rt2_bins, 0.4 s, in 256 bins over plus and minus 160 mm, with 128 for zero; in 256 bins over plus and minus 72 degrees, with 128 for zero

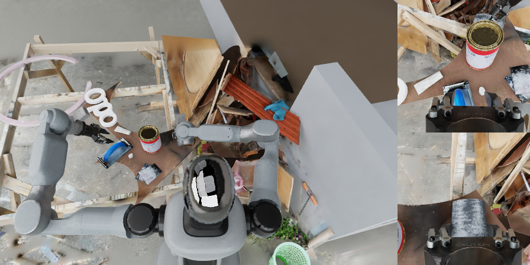R 550 105 21, 48 10 -87, 22 -98 0, 64. L 430 446 180, 27 -42 -87, -84 -54 0, 56. Camera -187 41 1190, 54 -3 -84, -1 -100 2

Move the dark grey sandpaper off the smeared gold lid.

0 72 150 130 128 128 128 114 128 128 128 128 128 128 110
